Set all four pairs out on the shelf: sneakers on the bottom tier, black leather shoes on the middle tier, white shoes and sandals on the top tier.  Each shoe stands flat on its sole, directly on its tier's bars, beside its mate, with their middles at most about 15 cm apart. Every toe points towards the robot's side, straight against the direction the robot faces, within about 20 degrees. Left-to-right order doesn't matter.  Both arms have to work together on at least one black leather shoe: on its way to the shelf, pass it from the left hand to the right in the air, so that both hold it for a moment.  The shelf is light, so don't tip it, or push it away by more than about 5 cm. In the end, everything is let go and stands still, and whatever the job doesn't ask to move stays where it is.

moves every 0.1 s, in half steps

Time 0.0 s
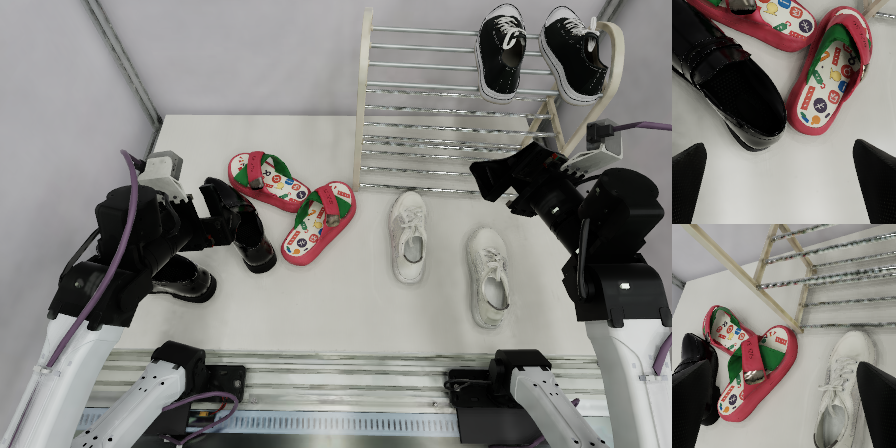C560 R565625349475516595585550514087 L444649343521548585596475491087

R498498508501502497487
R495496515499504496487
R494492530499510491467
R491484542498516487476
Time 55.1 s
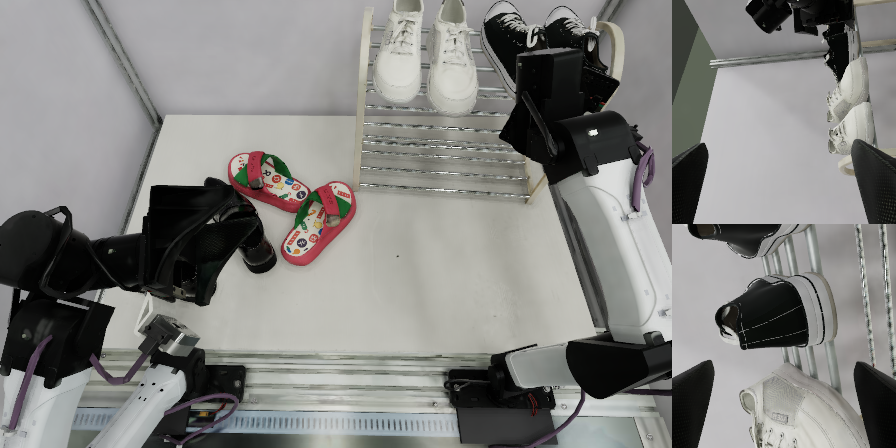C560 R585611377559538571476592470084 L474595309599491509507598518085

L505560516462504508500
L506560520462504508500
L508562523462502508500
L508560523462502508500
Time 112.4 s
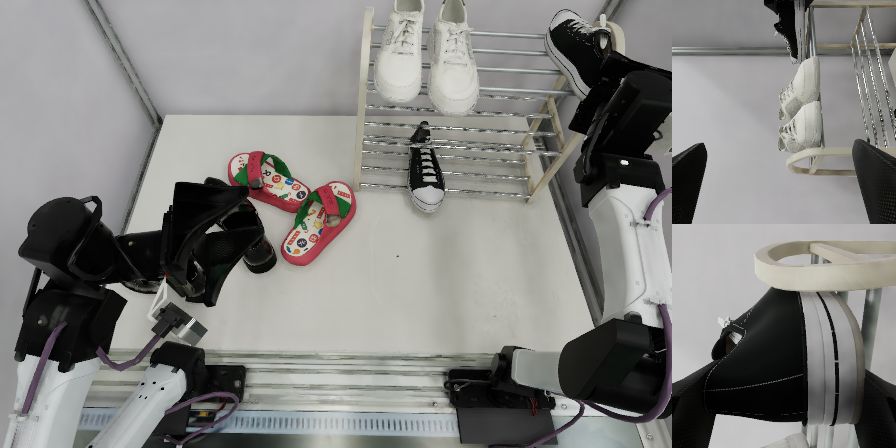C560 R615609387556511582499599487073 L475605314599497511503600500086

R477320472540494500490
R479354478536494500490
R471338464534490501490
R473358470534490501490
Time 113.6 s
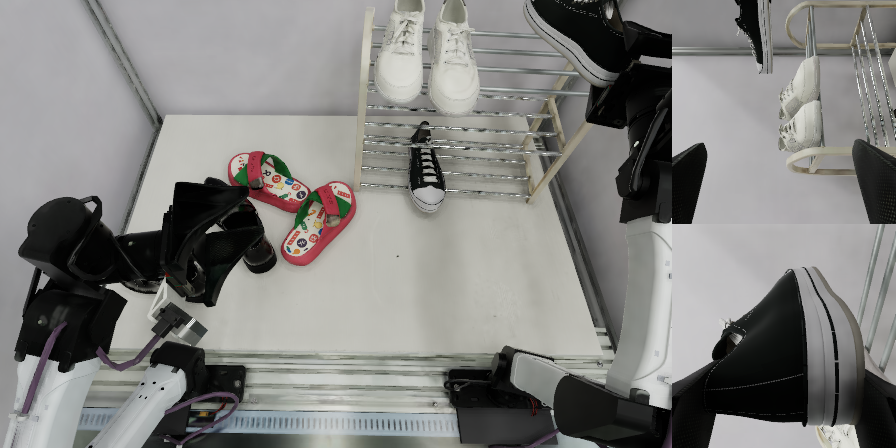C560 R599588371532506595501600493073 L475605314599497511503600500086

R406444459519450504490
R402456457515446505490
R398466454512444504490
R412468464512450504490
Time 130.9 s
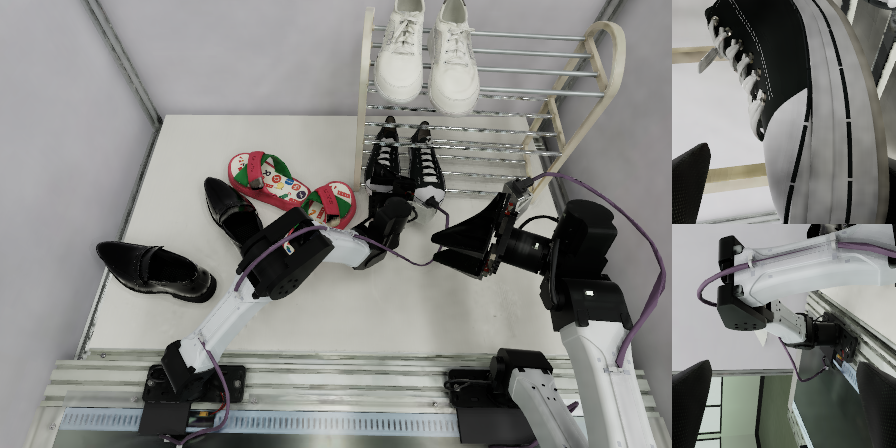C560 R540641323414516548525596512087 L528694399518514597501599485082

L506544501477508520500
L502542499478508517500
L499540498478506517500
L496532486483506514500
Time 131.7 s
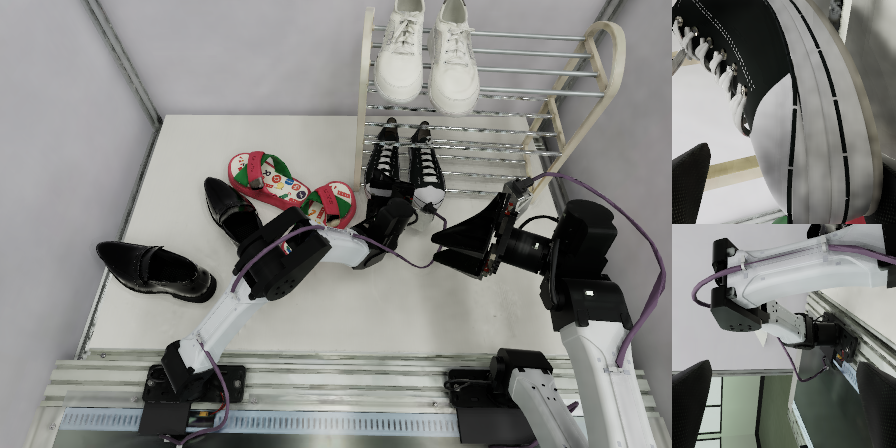C560 R540641323414516548525596512087 L526699396518524595495597476082

L485494404493504507500
L483472408493504504500
L478452416491502501500
L467448435486500490500
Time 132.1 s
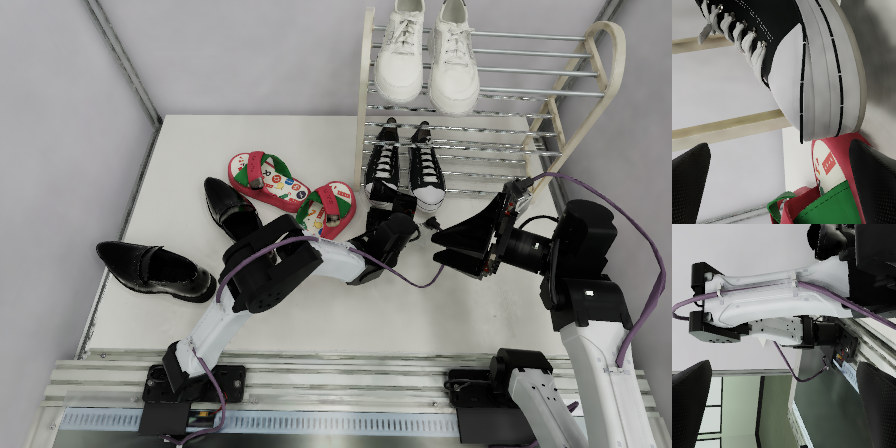C560 R540641323414516548525596512087 L526694385521524595496597476082

L456458448478498481500
L447494456469498475494
L445530460462500475494
L444554462457502475493
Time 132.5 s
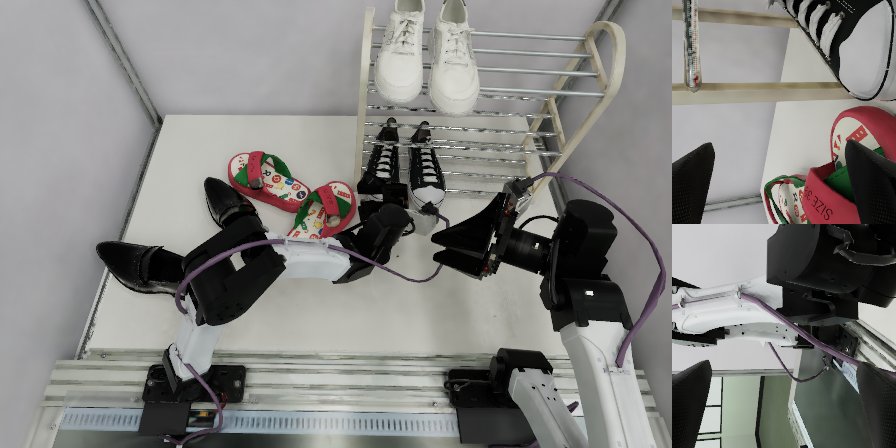C560 R540641323414516548525596512087 L521679379524524594518594472076

L444562462454502473500
L439556466452502471494
L440550463451502470500
L439548459451502470495
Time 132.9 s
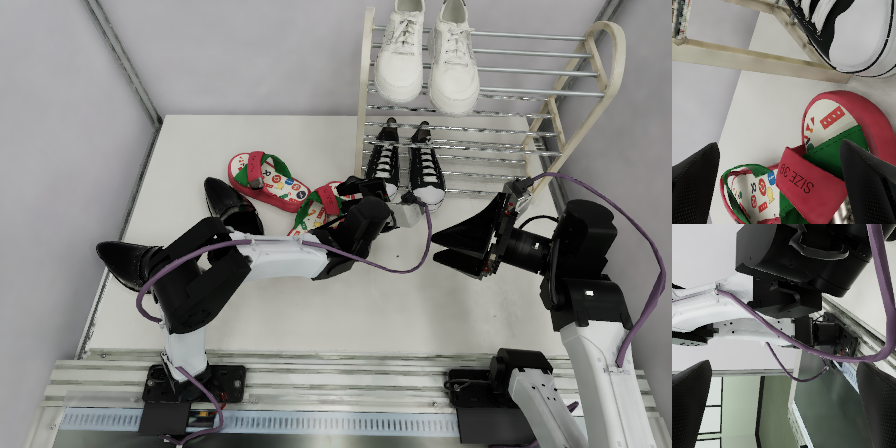C560 R540641323414516548525596512087 L513677377529531591538583460070

L442550455450504468500
L440556453449504469500
L441560450447504470500
L443560449447504470500
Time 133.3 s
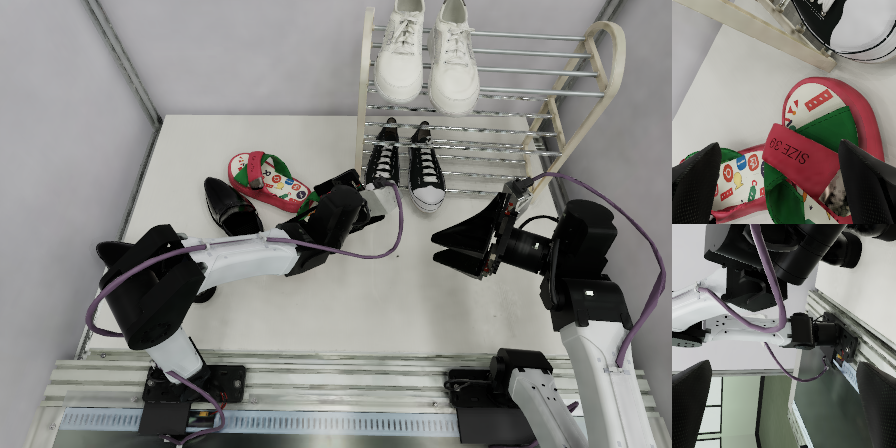C560 R540641323414516548525596512087 L505675374536536586556566449069

L445560445447504470500
L448564443447504470500
L452564441447504470500
L454568441446504469500
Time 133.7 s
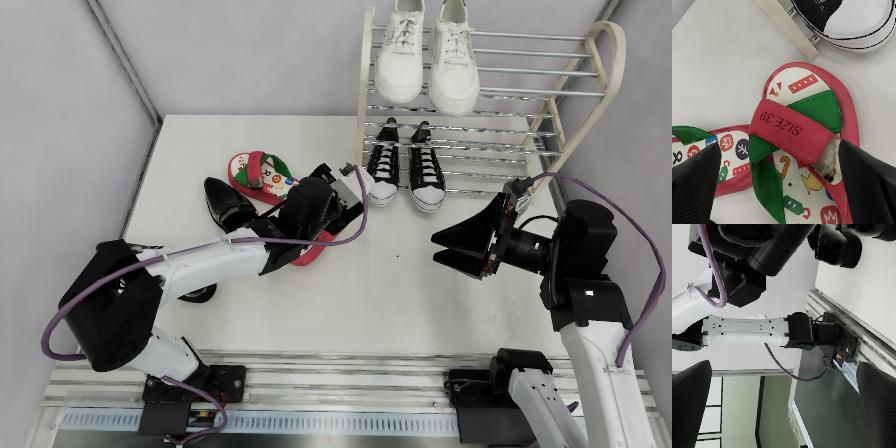C560 R540641323414516548525596512087 L498673371543539582569544443069

L458568439446504469500
L462570441447504470500
L468572440447506470500
L474578443450506475500
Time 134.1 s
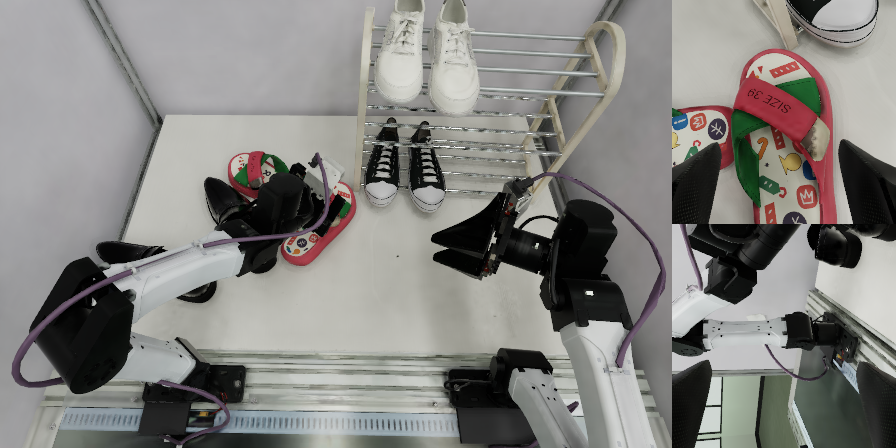C560 R540641323414516548525596512087 L492673369549540577577521440069

L480584444455506482500
L486582447462508489500
L490582452466508496500
L493576459473508499500
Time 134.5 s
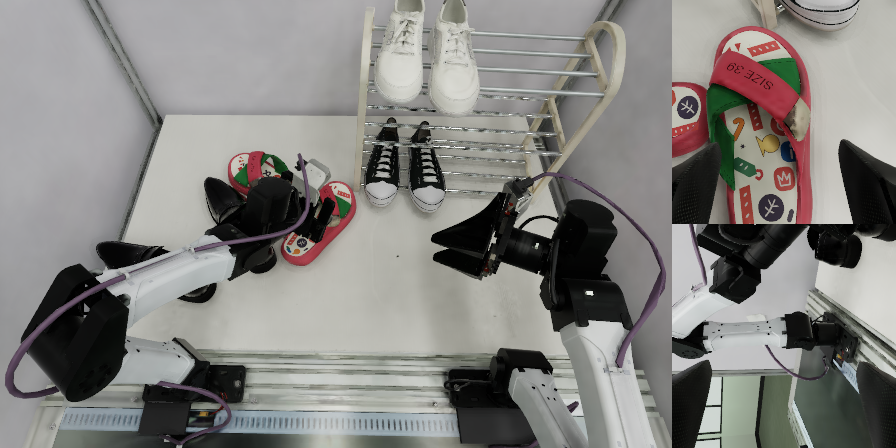C560 R540641323414516548525596512087 L490677366553544573578507438069

L491572465477508501500
L492572467479508502500
L492568469481508503500
L493562471482506505500
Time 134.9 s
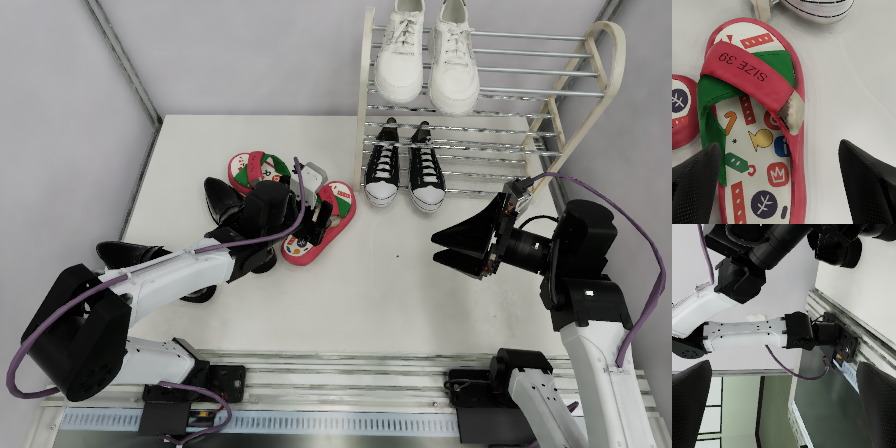C560 R540641323414516548525596512087 L490679365555544572578504438069

L493558471483506507500
L493560471483506507500
L493562471481506508500
L492562469481506508500
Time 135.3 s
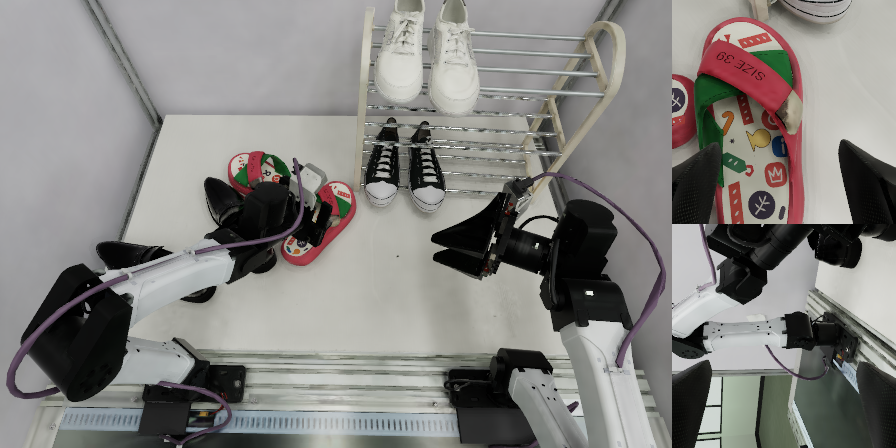C560 R540641323414516548525596512087 L490680364555544571578503438069

L492556474484506508500
L494544480486504507500
L495530489490502507500
L496518493493502504500
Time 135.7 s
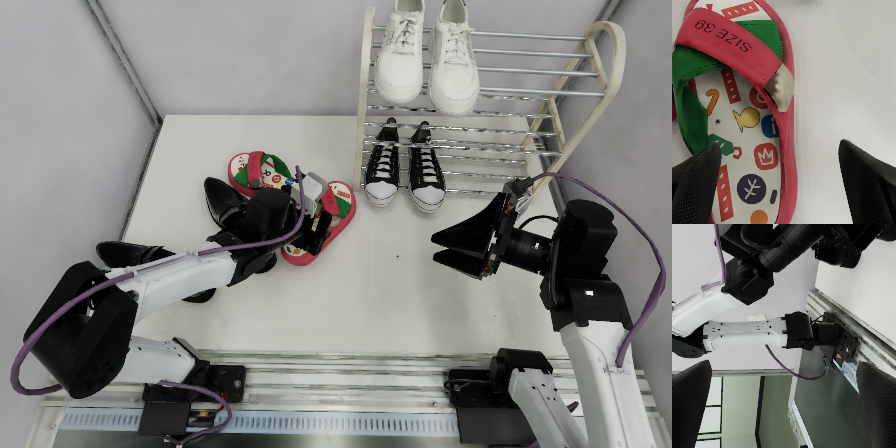C560 R540641323414516548525596512087 L489686361556549567577501436069

L496508498
hold
hold
hold
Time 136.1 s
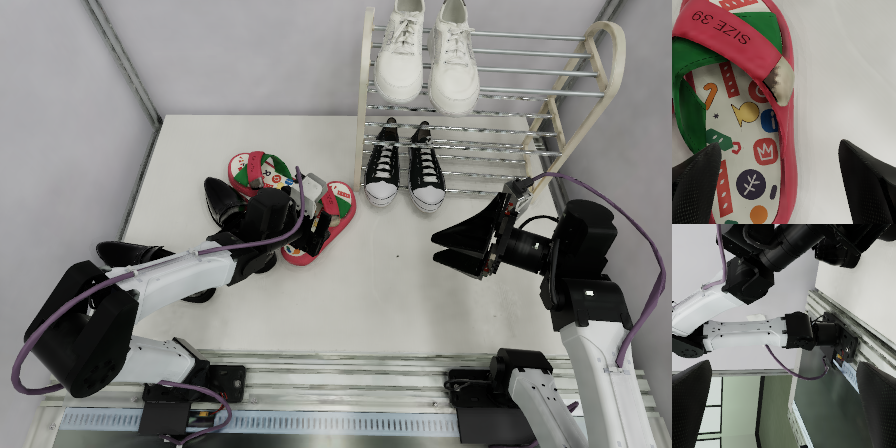C560 R540641323414516548525596512087 L489686361555550566577500436069

hold
L502502503497500499493
L503506505493500497493
L504512507486502493488
L507512510481502489492
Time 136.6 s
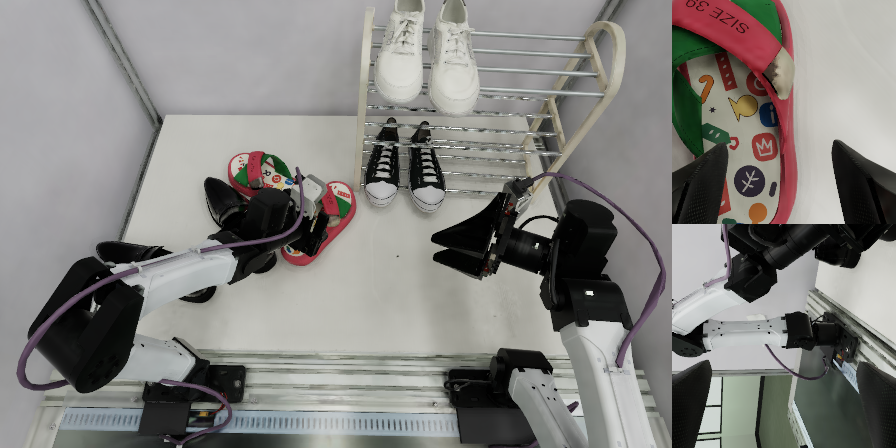C560 R540641323414516548525596512087 L489689361555553564576498435060

L512510514477502484484
L519504518475502480489
L524500518474504479485
L524502518475504480492
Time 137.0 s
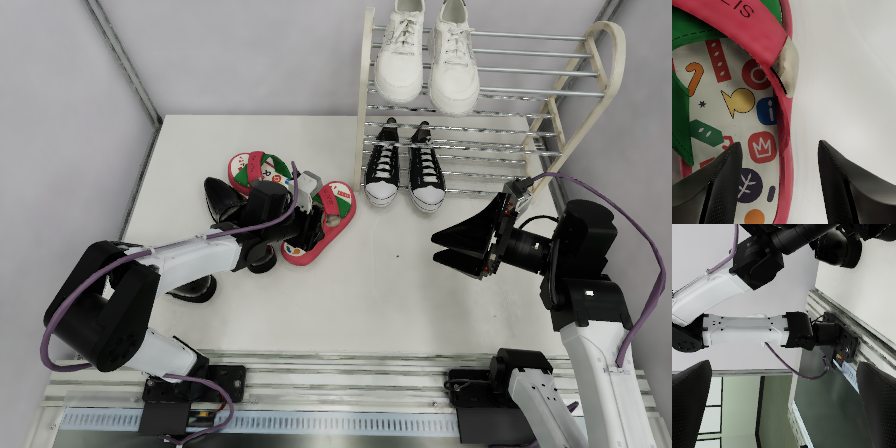C560 R540641323414516548525596512087 L488695363558559556576484437041

L529508519478504485492
L532518520482502490500
L537522524488502493500
L537524524495502496500
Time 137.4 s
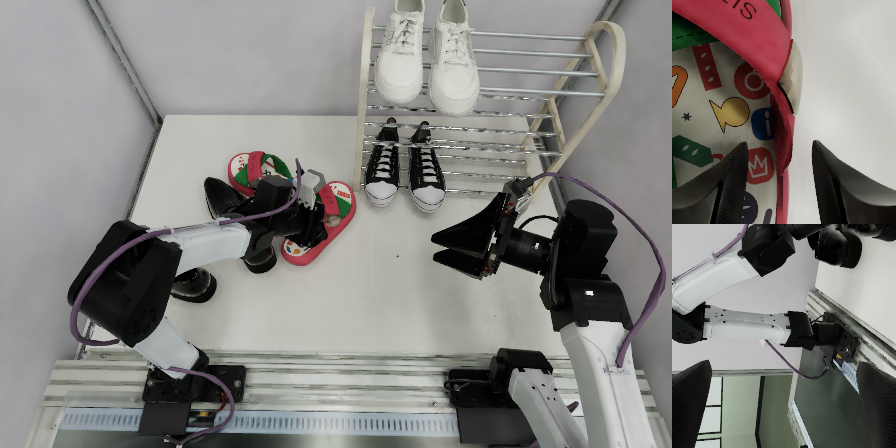C560 R540641323414516548525596512087 L491701364560564549576475440036

L535516525
L536506529506500494500
L530506523504500495465
L524504515502500496465
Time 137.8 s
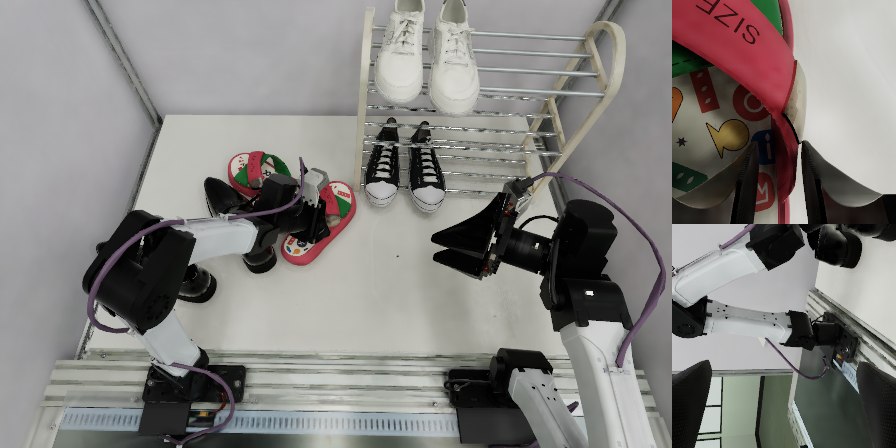C560 R540641323414516548525596512087 L494703367562562548575473439016

L519502507502502499478
L506504513504496502492
L504504514504496502492
L504504514504496502492
L506504513
L506502513
L506504513
L506504513
L508492509
L511480505
L513462498499498503492
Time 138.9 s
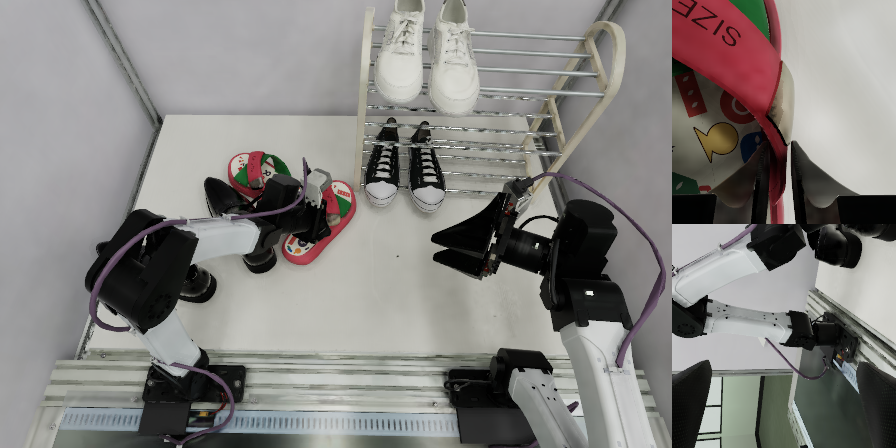C560 R540641323414516548525596512087 L495703367562562548574473438009

L517444493
L515422483496500505492
L512406468493504504493
L513390453498510501493
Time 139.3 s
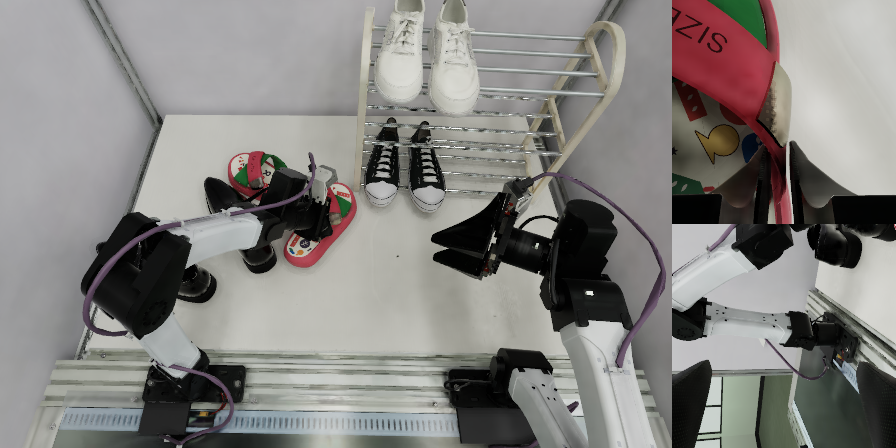C560 R540641323414516548525596512087 L496698364559567544575474439008

L513378446504514495493
L512380442507516493493
L511388433506524491493
L510394429508530490493
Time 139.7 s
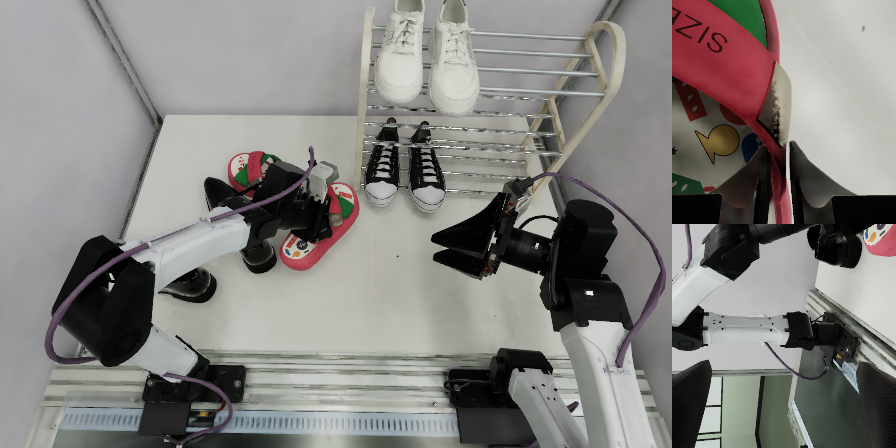C560 R540641323414516548525596512087 L496686356562568540572473436008

L510400424508536490493
L508406421510546489493
L508410418511554488493
L507420423512562485493
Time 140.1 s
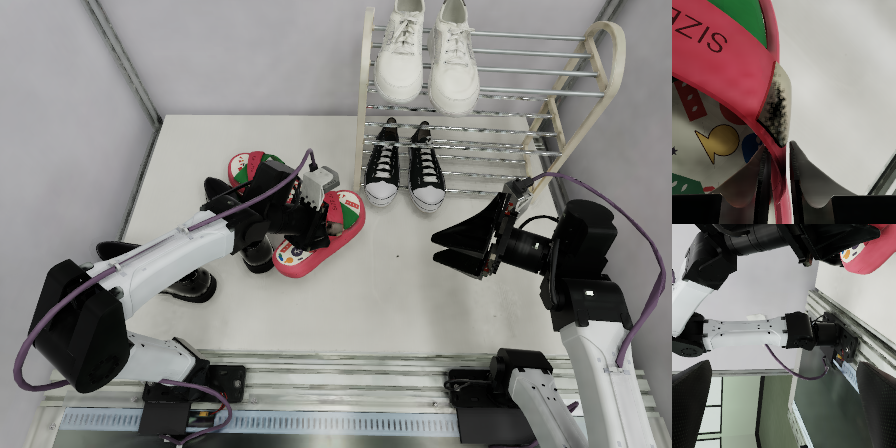C560 R540641323414516548525596512087 L495679346568567528560471425008

L506426429512566482493
R498512504498498501500 L503434436513568480493
R497524509496496501500 L499438441515568478493
R495546518492494503489 L496442443515566476493
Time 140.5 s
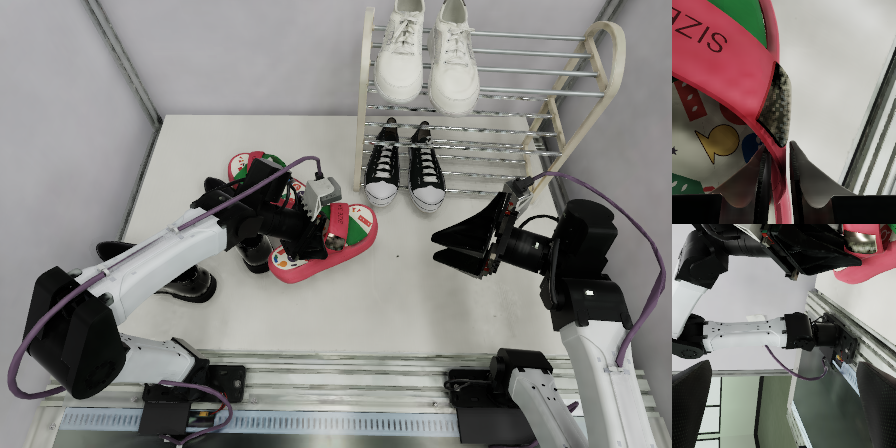C560 R540641324414516548525596513086 L495676337576564508536469412008

R495570525486492504489 L497444440514568474493
R493594529482488505488 L497450440513564472493
R491598527482488505500 L498456442512560471493
R490582521488486503500 L499464451509552473493
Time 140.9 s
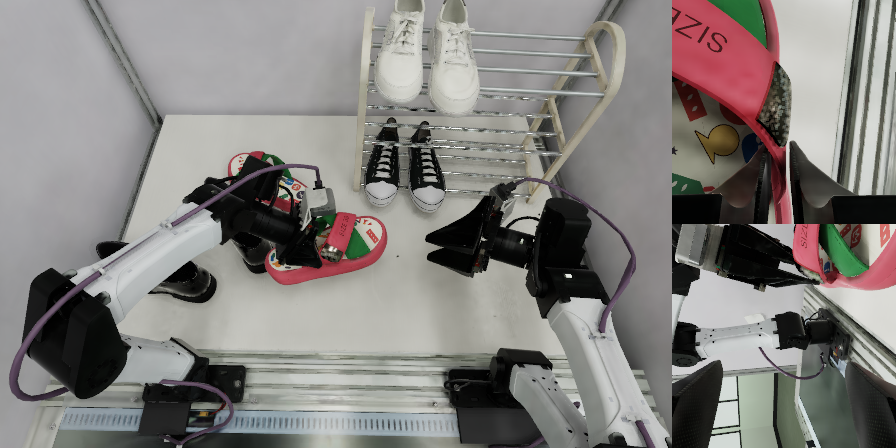C560 R540654329412520544523597502073 L493673331580559491511470405008

R489570512492488503500 L500470452507548474493
R490558507498488504500 L501470458507542474493
R490552499499488503500 L501468461506538472493
R489546498499488503500 L504466466504534473493
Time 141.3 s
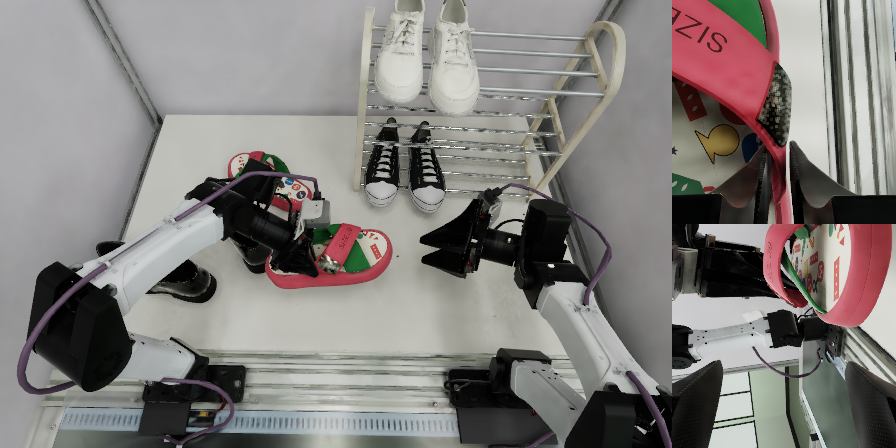C560 R540662333411521540521598497073 L491674327581555478494472404008

R489540495499490503500 L504468469502530474493
R490536492501490502500 L505468471501526476493
R491534489498492501500 L505466471501524476493
R491532489498492501500 L506466472501522476493
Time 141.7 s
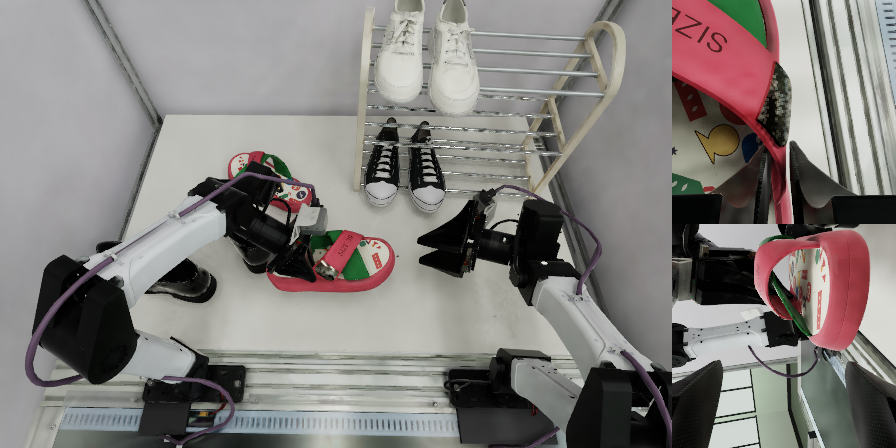C560 R539665334410520539521598497073 L491675324580552471483473405008

R492532488498492501500 L508466476499518477493
R493528486498492501500 L508466476499518477493
R493522486498492501500 L505466475498518475493
R492518484500492500500 L506466477499516477493
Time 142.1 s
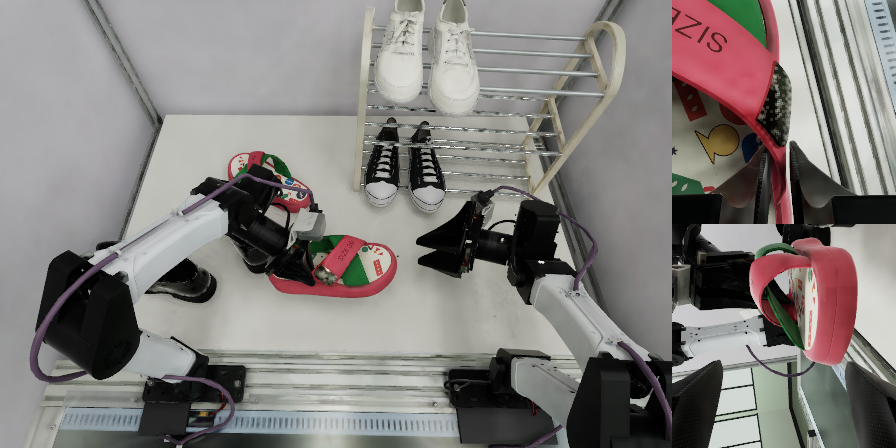C560 R539667334410520538521598496073 L490676323580550467477474406008

R493518483498494501500 L507464481498512479493
R493518483498494501500 L509462485497508481493
R493518483498494501500 L510462486495506482493
R493514486498494501500 L510462486496506483493
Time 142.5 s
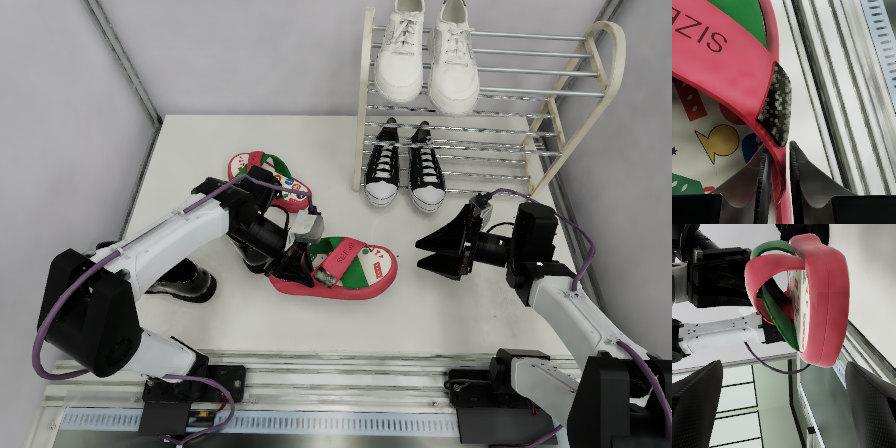C560 R539668333409520536520598496073 L490676322580549465474475407008

R495508492 L510462486496506483493
R498504497 L510466489496504486493
L508472490497502488493
L504482492496502491493
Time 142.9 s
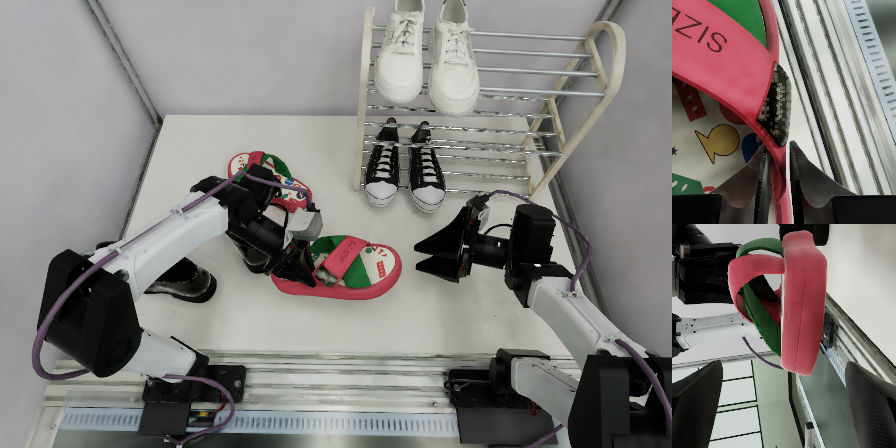C560 R538669332409520535520598497073 L491673321581545463471475407008

L502488496498500494493
L501492497
L500496500
hold
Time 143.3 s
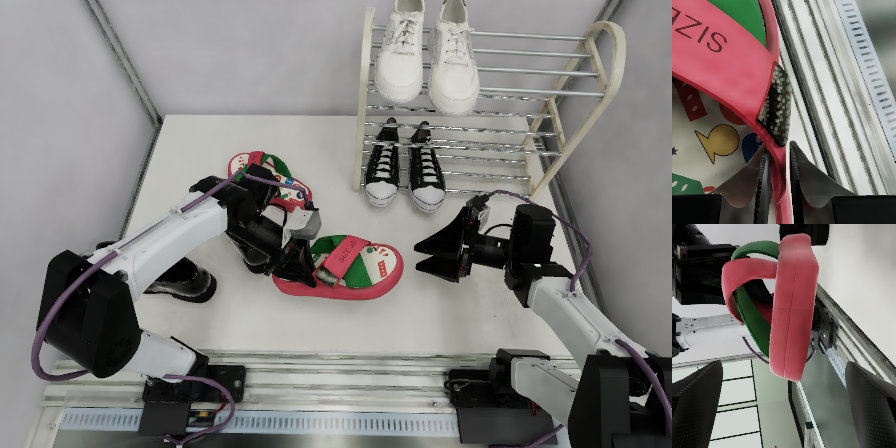C560 R538669332408520535520598497073 L491671320583542462470475408008

hold
hold
hold
hold
R495502496496502498500
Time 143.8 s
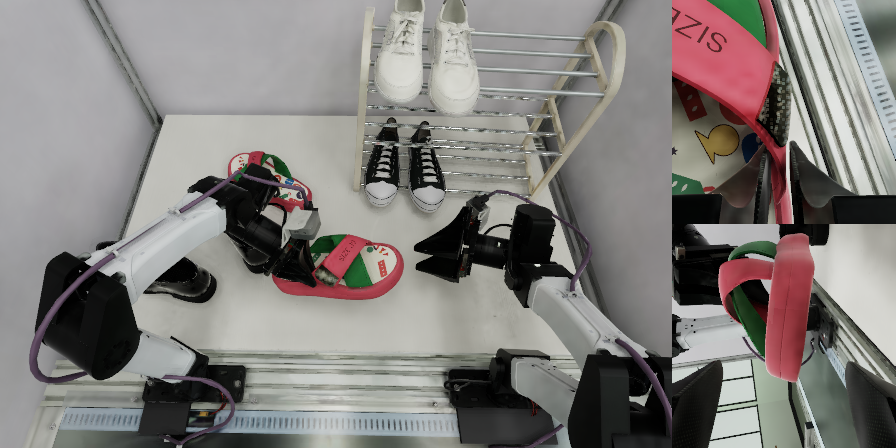C560 R538669332408520535520598497073 L491671320583542462470476408008

R488504493492502496500
R474508486486504493500
R465512483482508490500
R458514487482512490500
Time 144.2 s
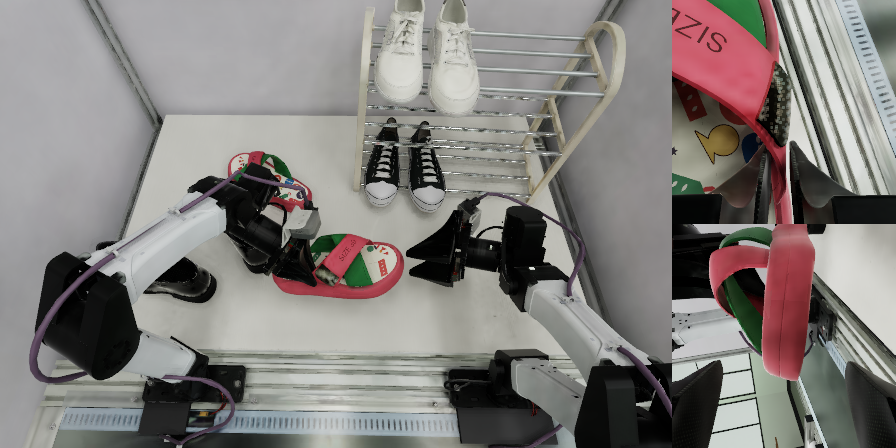C560 R534670329408523531523597495073 L492671320583542462470476408008

R456518495483514492500
R459518510487514494500
R459514522493516497500
R465508530497516499500
